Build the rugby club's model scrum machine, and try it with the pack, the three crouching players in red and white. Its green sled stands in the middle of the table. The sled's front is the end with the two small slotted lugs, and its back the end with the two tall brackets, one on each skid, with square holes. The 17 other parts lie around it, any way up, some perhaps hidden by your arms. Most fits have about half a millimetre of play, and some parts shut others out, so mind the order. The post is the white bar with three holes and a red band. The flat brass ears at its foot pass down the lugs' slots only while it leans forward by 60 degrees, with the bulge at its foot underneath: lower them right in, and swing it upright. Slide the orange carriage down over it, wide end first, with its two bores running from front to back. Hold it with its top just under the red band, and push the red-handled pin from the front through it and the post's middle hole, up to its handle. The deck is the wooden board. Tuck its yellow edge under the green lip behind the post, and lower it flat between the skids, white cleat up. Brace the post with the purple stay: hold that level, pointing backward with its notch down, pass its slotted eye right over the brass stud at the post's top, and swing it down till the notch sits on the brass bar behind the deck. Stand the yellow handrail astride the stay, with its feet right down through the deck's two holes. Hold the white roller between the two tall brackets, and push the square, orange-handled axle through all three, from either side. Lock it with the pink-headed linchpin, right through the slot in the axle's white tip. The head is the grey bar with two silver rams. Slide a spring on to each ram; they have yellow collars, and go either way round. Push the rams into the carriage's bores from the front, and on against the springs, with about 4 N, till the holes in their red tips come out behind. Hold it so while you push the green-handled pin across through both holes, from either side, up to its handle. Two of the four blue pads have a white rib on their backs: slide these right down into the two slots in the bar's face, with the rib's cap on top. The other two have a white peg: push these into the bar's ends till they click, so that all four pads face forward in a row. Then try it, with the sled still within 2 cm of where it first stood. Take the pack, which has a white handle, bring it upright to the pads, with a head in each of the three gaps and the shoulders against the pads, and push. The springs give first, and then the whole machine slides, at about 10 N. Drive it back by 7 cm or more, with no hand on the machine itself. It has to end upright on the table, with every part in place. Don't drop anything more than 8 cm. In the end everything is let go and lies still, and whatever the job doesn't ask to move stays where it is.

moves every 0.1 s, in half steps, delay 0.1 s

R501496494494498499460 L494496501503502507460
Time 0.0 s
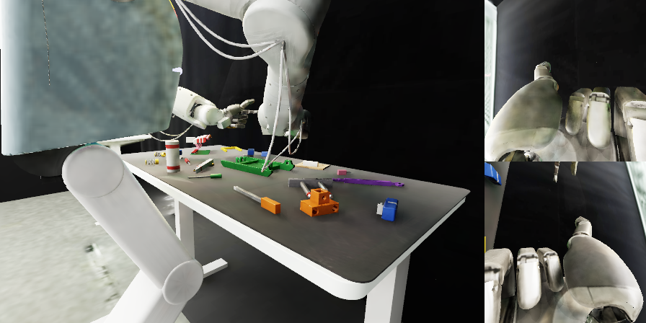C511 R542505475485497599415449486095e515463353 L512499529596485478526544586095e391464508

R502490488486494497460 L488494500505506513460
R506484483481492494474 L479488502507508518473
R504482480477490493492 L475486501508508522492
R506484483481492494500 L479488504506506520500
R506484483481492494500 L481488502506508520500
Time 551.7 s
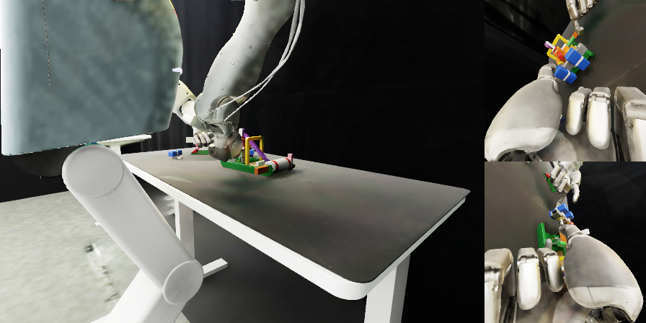C511 R484530462470523593466407512031e515433388 L474530508545513412502599516075e396442513

L518496514520502500500
L519498514526502501500
L518496512520502500500
L518498514522502501500
L519500516529504500500
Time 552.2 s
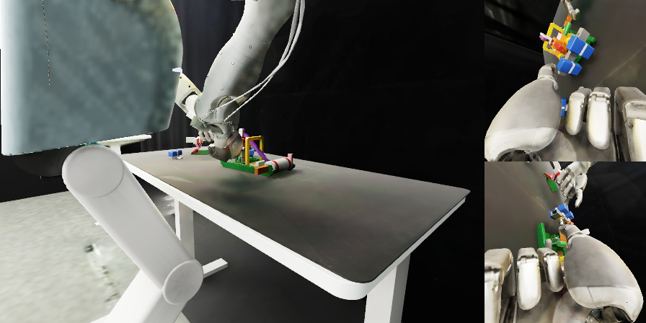C511 R484530462470523593466407512031e515433388 L478529512543535417502592539075e398436513

L518496512520504500500
L518498512520502500500
L519500514528502502500
L516496510522502501500
L518496512520502500500
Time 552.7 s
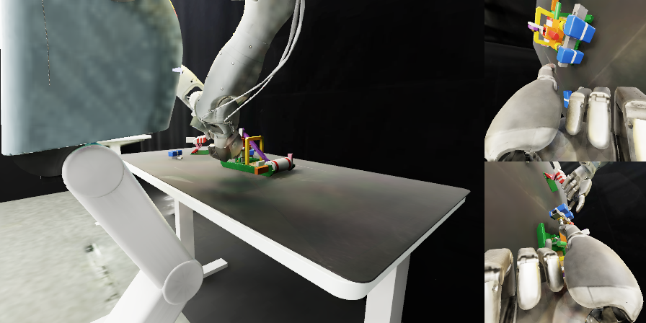C511 R484530462470523593466407512031e515433388 L483529515541552425502581558075e401431512

L521500517526502501500
L516500510522504501500
L516498510522504501500
L521498515526502501500
L518498510522502501500
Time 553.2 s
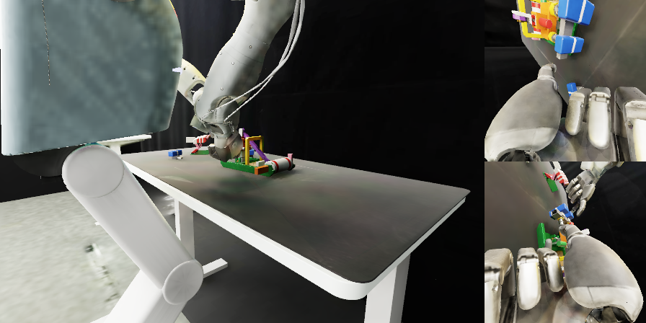C511 R484530462470523593466407512031e515433388 L488529519539568438503566575075e405428510

L516500512522502501500
L519500514526502501500
L518500510520502502500
L518500510522504503500
L521500517528504502500
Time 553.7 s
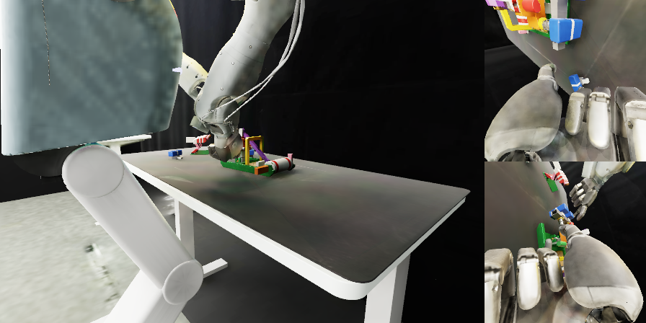C511 R484530462470523593466407512031e515433388 L492529522537579452504551586075e410426508

L518498510520502500500
L516500510520502500500
L519502514526502501500
L518500510522502501500
L514502509520502500500
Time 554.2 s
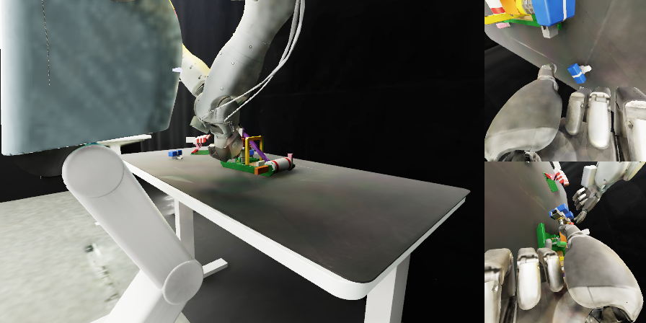C511 R484530462470523593466407512031e515433388 L497530526536589471505529596075e418425504

L514502511520502502500e534496476
L514502509520502502500e536496473
L515498505515504499500
L511502506512502500500
L511504508514502501500
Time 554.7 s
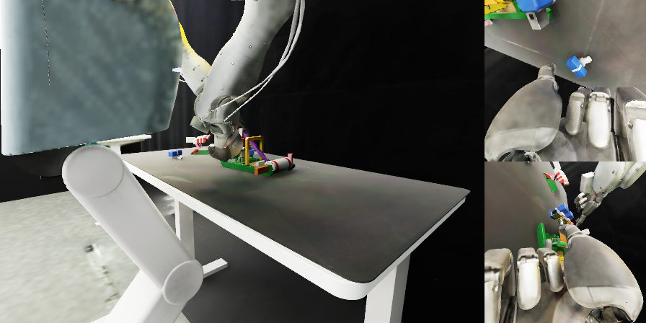C511 R484530462470523593466407512031e515433388 L500530529535593486507513599075e424425499

L511502504514502501500
L509502504512500500500e525500479
L509502504510500500500e525500479
L509500504510502500500
L505504503
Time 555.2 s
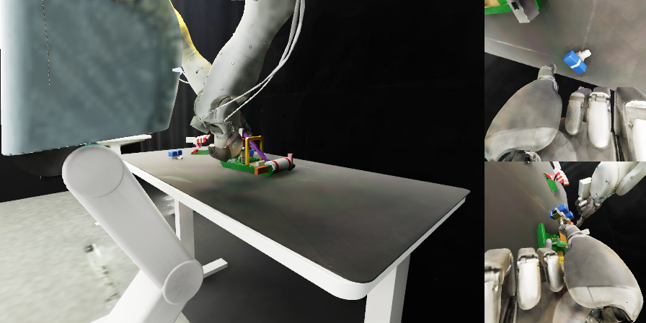C511 R484530462470523593466407512031e515433388 L503531530534594495508503600075e429426496

L504508501
L502508500
L502508500
L502508500
L502508498
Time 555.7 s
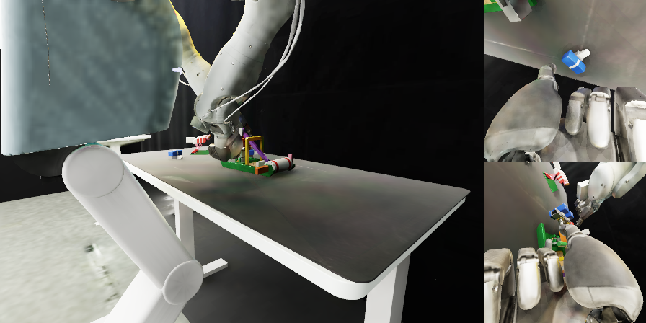C511 R484530462470523593466407512031e515433388 L503533531534594496508501600075e430429495

L504508499
L504508501
L502508500502502500500
L502506498
L502504498
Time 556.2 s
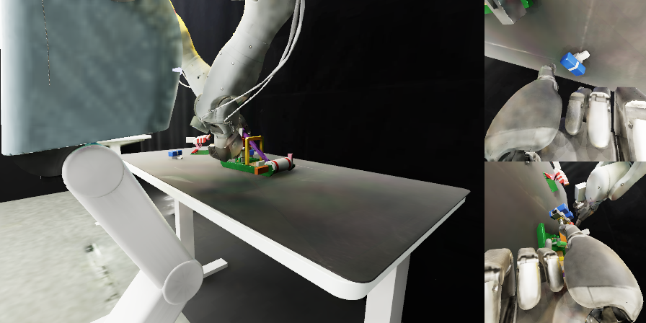C511 R484530462470523593466407512031e515433388 L504535531534594497508500600075e430431494

hold
hold
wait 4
L502508500
L504514501
L502518500500498502500
